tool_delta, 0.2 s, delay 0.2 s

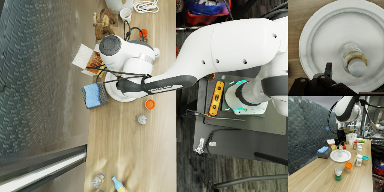R -102 829 235, 1 100 -1, -13 -1 -99, 78. Camera 932, -1 99 17, 100 1 0

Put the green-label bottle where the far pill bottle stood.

R495500541500498499499
